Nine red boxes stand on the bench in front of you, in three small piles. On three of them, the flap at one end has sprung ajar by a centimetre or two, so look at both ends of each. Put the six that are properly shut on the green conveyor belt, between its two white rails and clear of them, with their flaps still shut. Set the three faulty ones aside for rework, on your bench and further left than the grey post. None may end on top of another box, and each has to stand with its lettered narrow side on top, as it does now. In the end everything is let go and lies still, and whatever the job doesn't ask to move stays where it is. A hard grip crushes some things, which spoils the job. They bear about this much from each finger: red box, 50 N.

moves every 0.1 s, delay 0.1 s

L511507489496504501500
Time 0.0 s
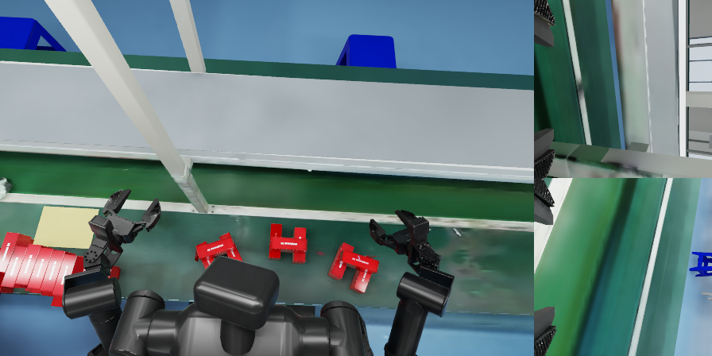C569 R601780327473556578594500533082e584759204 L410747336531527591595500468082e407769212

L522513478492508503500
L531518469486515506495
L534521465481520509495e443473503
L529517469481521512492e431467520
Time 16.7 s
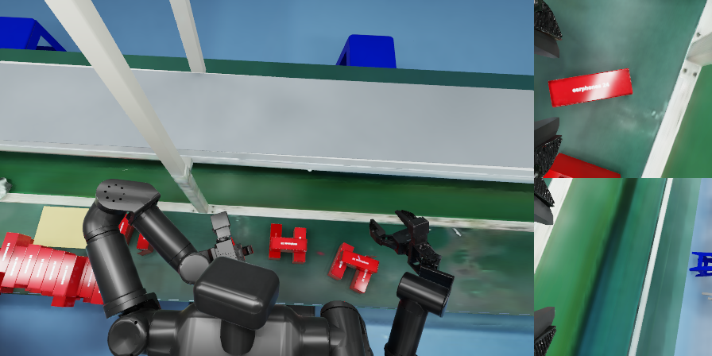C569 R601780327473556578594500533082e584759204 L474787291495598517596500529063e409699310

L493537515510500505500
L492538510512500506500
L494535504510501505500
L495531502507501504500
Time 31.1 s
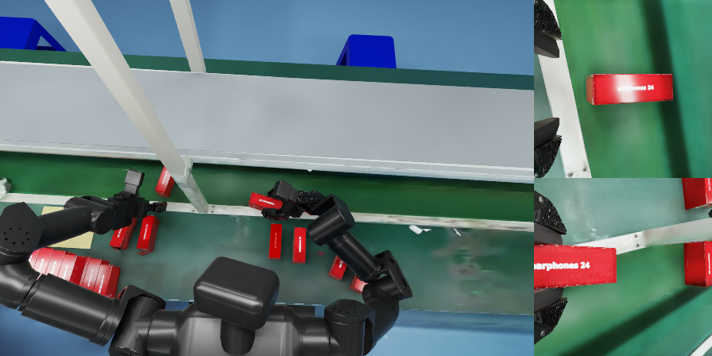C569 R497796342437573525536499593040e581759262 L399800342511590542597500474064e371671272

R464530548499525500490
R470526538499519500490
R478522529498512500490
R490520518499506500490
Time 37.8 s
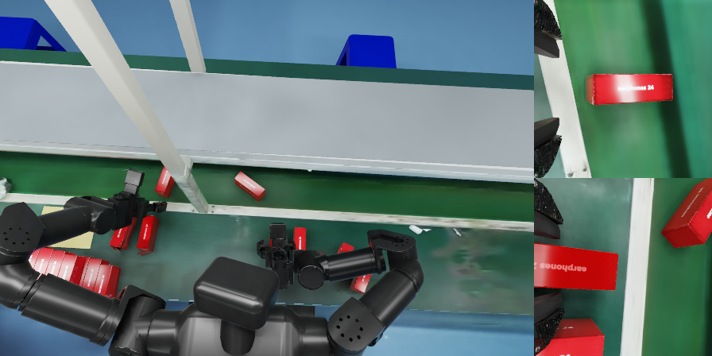C569 R511810307498586550600501504040e595731279 L399800342511590542597500474064e371671272

R500498501500500500486e497494507
R499493501500500500487
R499488502500500500487
R499483504
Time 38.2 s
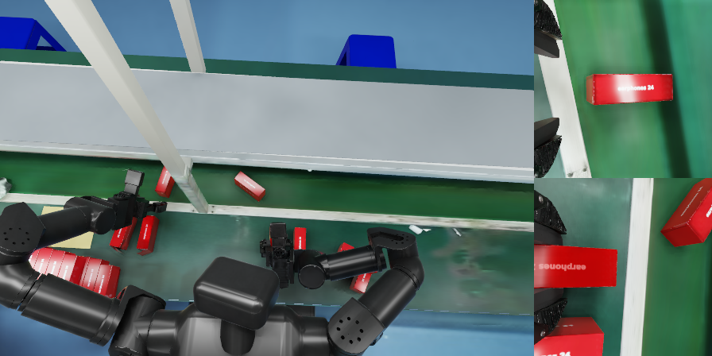C569 R511809306498587549600500504040e595729280 L399800342511590542597500474064e371671272

R499479506
R499486504
R499494503
hold
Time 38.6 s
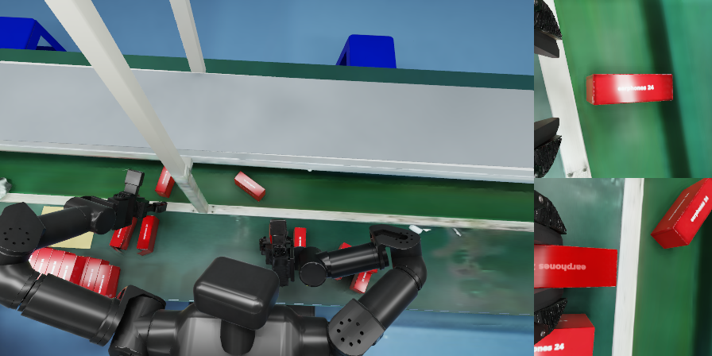C569 R511803308498587550600501504040e595726281 L399800342511590542597500474064e371671272

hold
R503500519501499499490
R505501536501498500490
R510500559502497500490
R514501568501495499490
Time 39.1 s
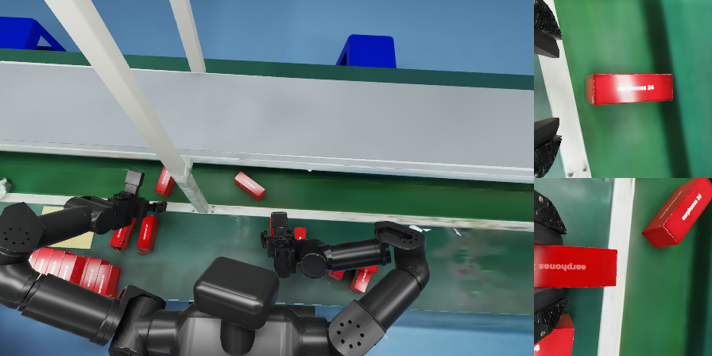C569 R512804316496587549600501507040e597722282 L399800342511590542597500474064e371671272

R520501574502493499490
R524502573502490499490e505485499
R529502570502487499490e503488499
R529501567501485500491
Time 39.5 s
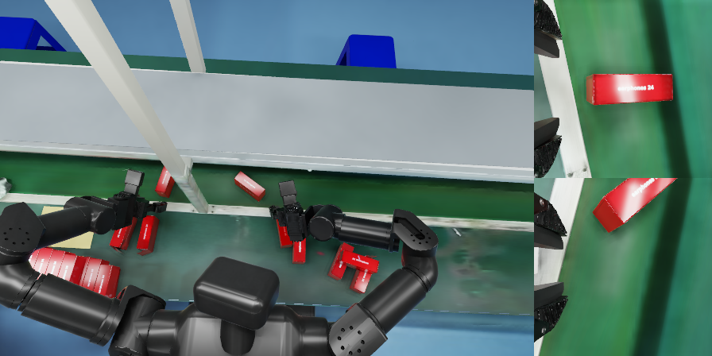C569 R519806342488587548597501523033e598714283 L399800342511590542597500474064e371671272

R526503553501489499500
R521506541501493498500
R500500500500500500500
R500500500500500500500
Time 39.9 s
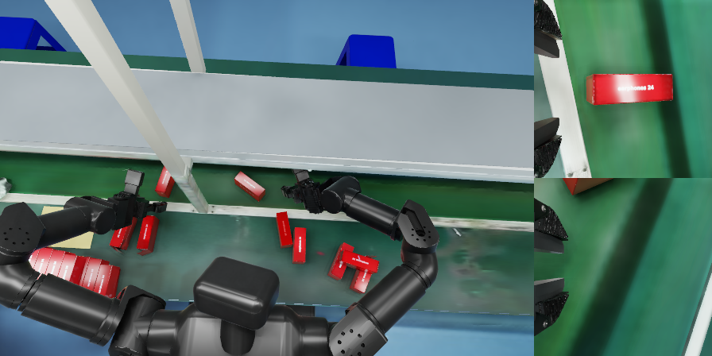C569 R527807360482586547593500536027e597710285 L399800342511590542597500474064e371671272

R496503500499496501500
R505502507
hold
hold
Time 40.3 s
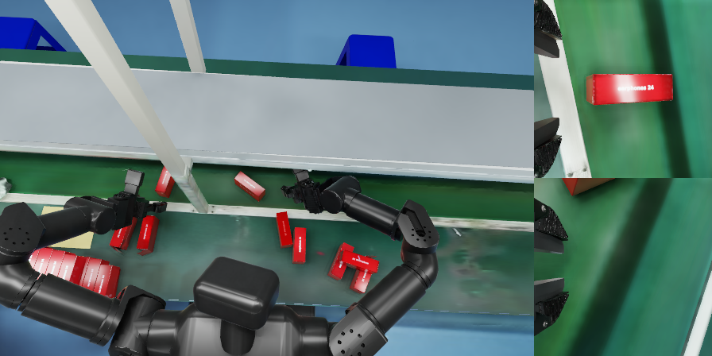C569 R527807359480586546593501538027e597710285 L399800342511590542597500474064e371671272

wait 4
R500495484499501500535
R501489469499502499535
R499482452497503499524
R498478443496504500509
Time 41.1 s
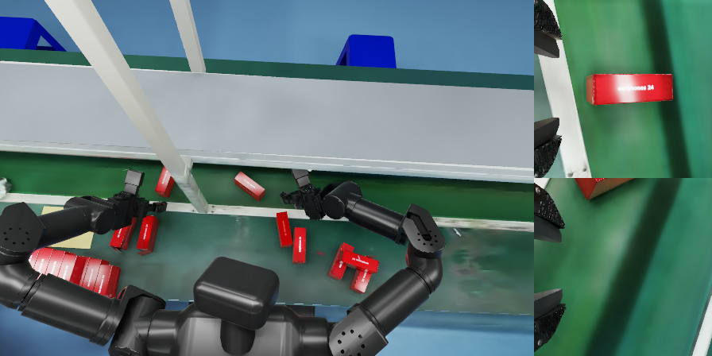C569 R528805351483588545594500535054e600709281 L399800342511590542597500474064e371671272

R499476440495507499500e521503474
R500476438494509498500e518505475
R500476438491512499494
R504477438488515498494
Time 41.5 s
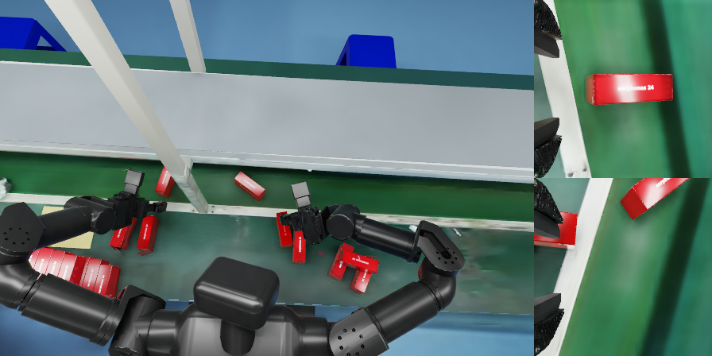C569 R529796327491592539597500522059e607709272 L399800342511590542597500474064e371671272

R507480440487517498492
R508482440486518499495
R507488451490513500500
R505492463494507500500
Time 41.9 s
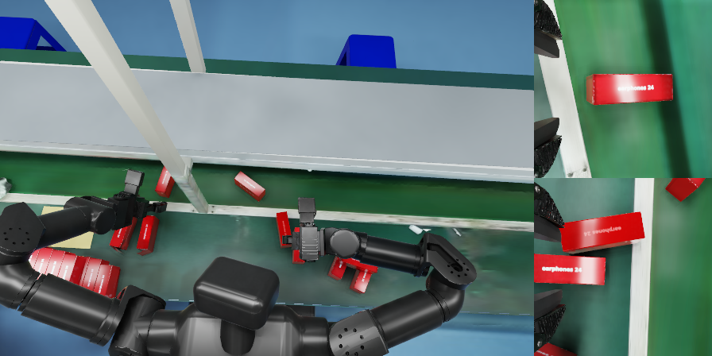C569 R532788303501598522600500498052e611708265 L399800342511590542597500474064e371671272

R503496479496503500500
R500499492
hold
hold
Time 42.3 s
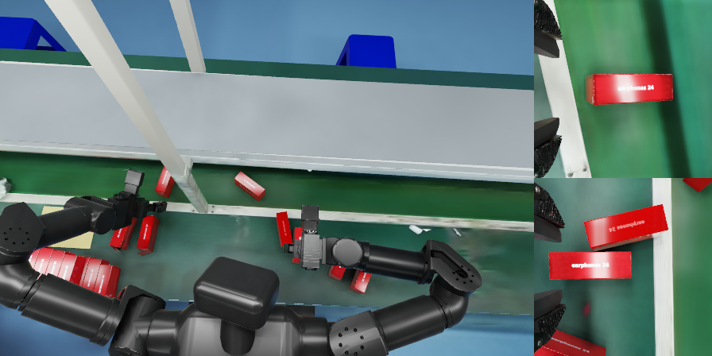C569 R532787296502598518600500493051e613709262 L399800342511590542597500474064e371671272

R500513506503500500500
R499526514506500500500
R500533505510501500500
R502532497514501500500
R500529484513500500500
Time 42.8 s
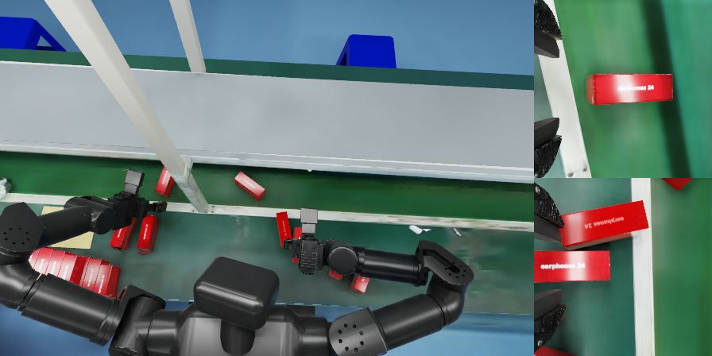C569 R533797302503593536600500493051e612714261 L399800342511590542597500474064e371671272

R500525482512500499500
R500524484508500500500
R500524488504500500500
R502522495
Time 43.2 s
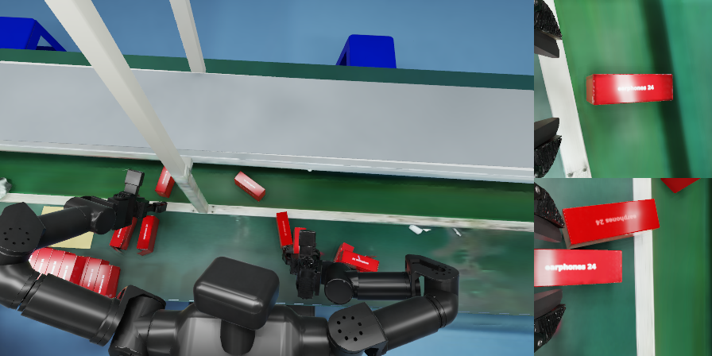C569 R532805299503587550600501493051e612722258 L399800342511590542597500474064e371671272

R502520497
R501510500500500500475
R501503500500500500475
R500499500500500500480
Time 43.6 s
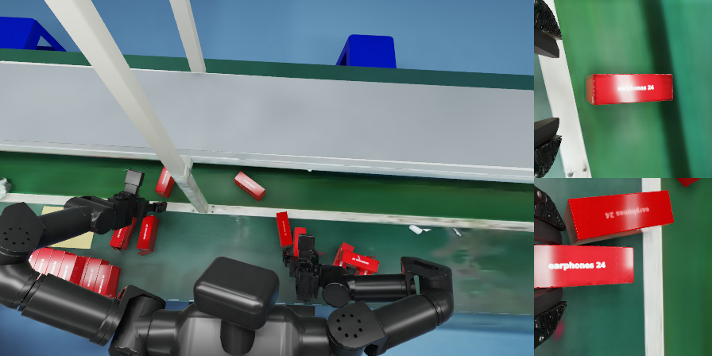C569 R533810298503586551600500493043e611725258 L399800342511590542597500474064e371671272

R501498500499500500488
R503490501500500500487
R504482502500500500487
R504472503
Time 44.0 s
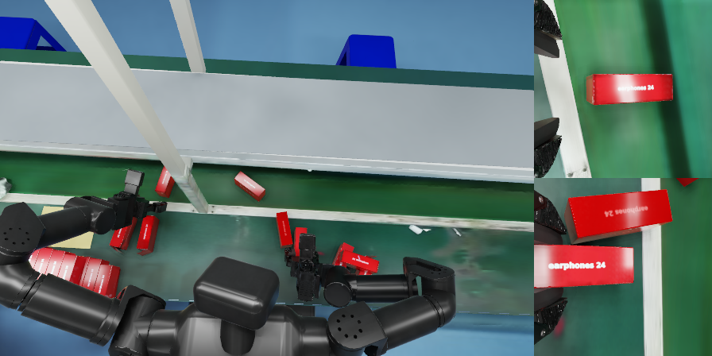C569 R534808298503587550600500493040e612723257 L399800342511590542597500474064e371671272

R505465506
R503476505
R500490504
hold
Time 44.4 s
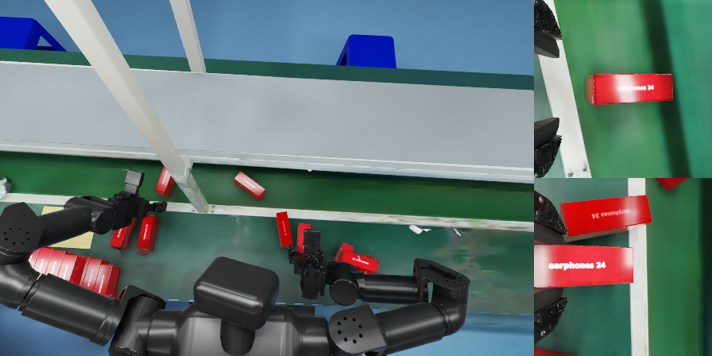C569 R535799299503587550600500493040e614717254 L399800342511590542597500474064e371671272

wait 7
R501498515
R502497531500499500490
R503495553502497500490
R504496563502496500490
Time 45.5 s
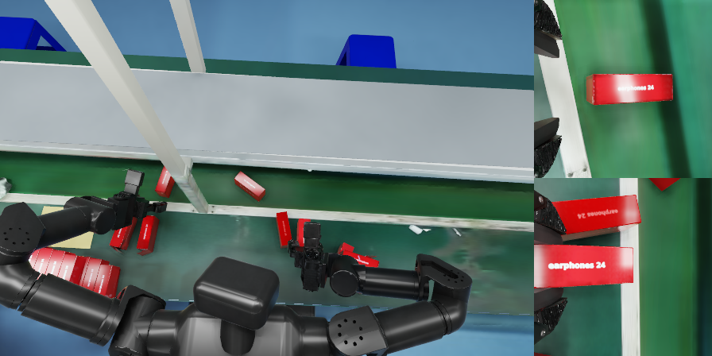C569 R535799308501588548600501496040e613715258 L399800342511590542597500474064e371671272

R501499569503494499490
R497503569502491499490
R489509565501487499490e482505530
R485512563502486499490e478509531
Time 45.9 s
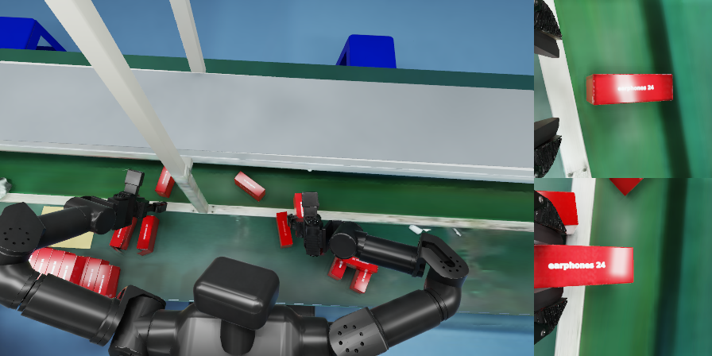C569 R534800331495587549600500509040e609712267 L399800342511590542597500474064e371671272

R477514555501484500490
R473514549500482500490
R478513539501487499490
R486514529501493499490
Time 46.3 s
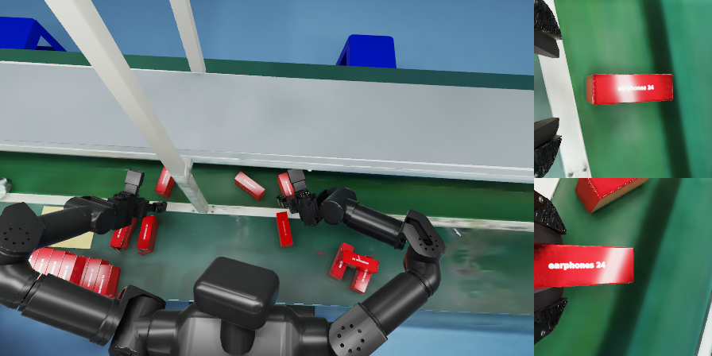C569 R522805354482586548594500535040e599715282 L399800342511590542597500474064e371671272

R494518513500497499490
R500517505
R502513500499500500525
R501507499499500500525e500508498
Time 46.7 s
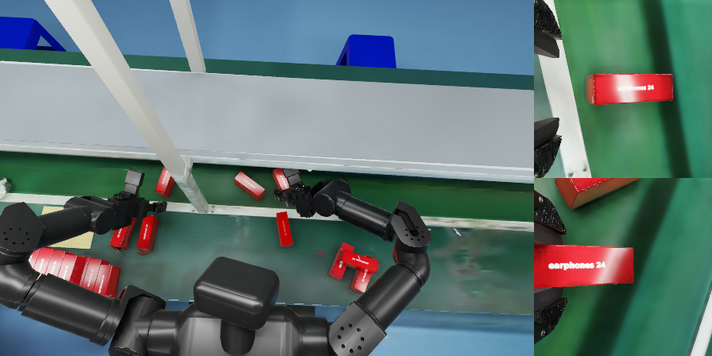C569 R520811357481586547593500538042e594717286 L399800342511590542597500474064e371671272

R502503500500500500522e500506498
R501503500500500500510
R501502500
hold
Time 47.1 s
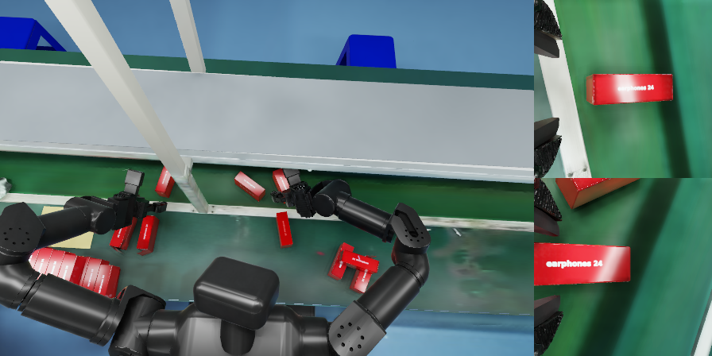C569 R521811358481586547593500538064e595718285 L399800342511590542597500474064e371671272

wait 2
R506493489
R510485478
R511474465500502500500
R510466457500503501500
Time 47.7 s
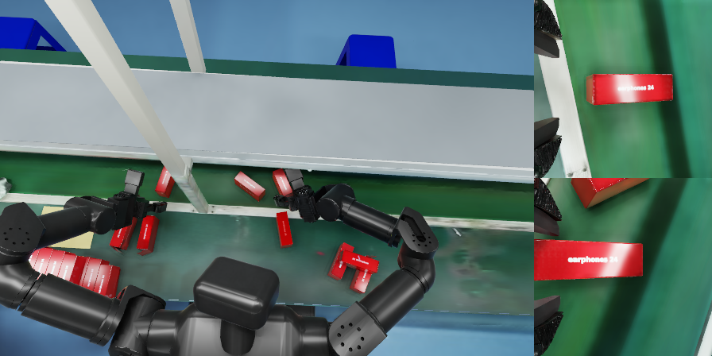C569 R524808351483586547593499536064e599716281 L399800342511590542597500474064e371671272

R502465451500505501500
R495467449500508501500
R490476444500508502500e513509477
R491485441500508501500e510515479
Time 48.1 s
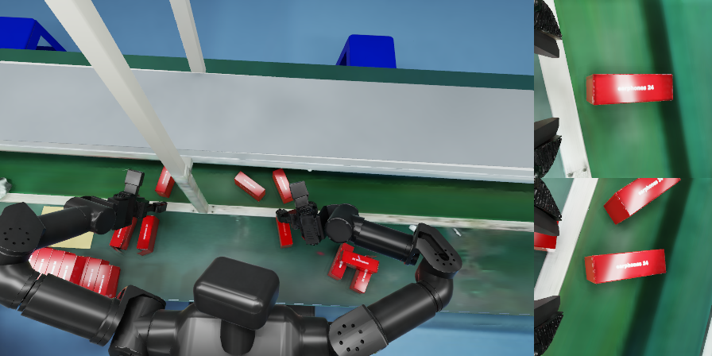C569 R526795333488586549597499526064e607714271 L399800342511590542597500474064e371671272

R490492438499506501500
R490493439499504501500
R493496450
R493497460498501501500
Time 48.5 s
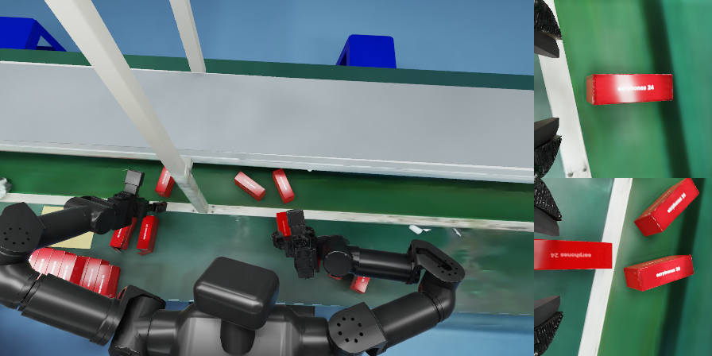C569 R523791310492586550599499516064e610719264 L399800342511590542597500474064e371671272

R497498480
R498500491
hold
hold
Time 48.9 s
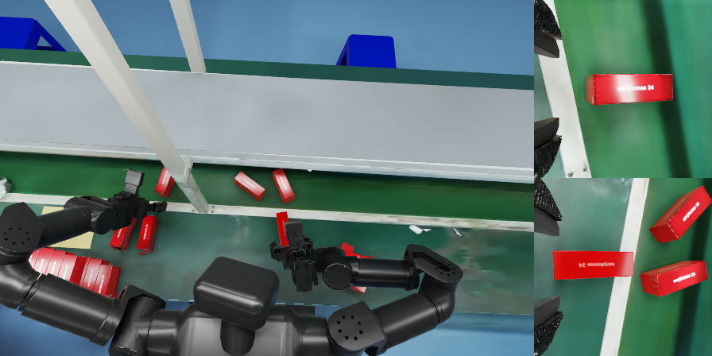C569 R521790303492587549599500515064e610721263 L399800342511590542597500474064e371671272

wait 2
R497507511
R494514524
R495526533
R495534535
R499536523
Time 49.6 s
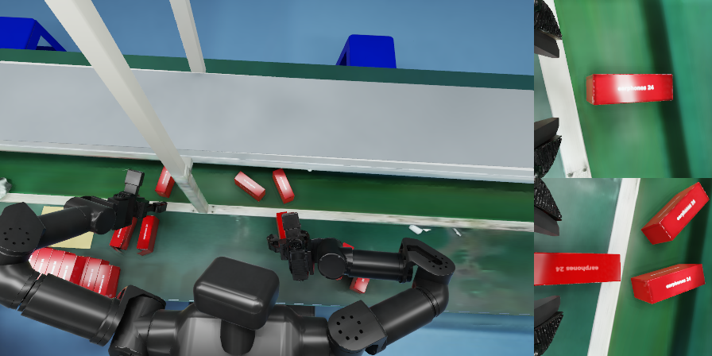C569 R519799315491586550599501516064e607724267 L399800342511590542597500474064e371671272

R501533511
R501526504
R501519502
R501509501500500500462
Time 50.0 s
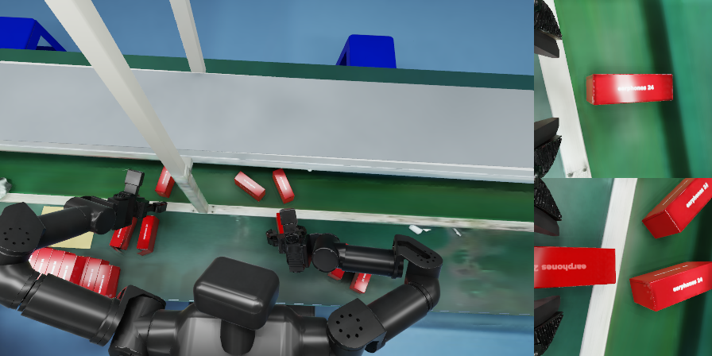C569 R519809318492587550599500516064e604727269 L399800342511590542597500474064e371671272

R500502500500500500462
R500499501500500500469
R500498501500500500486
R500493502500500500487
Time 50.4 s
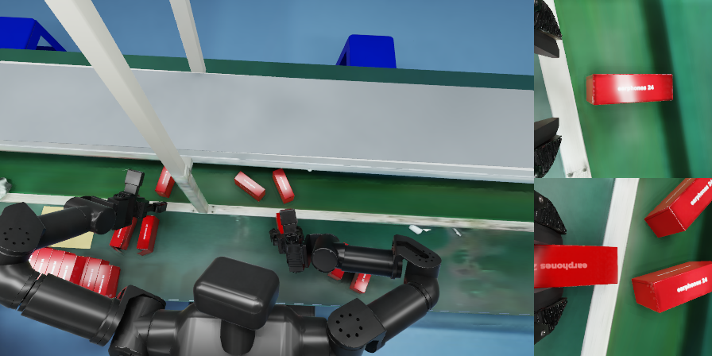C569 R519810318492587549599500516040e604727269 L399800342511590542597500474064e371671272

R500487503500500500487
R499481505501500500487
R499479506
R499486504
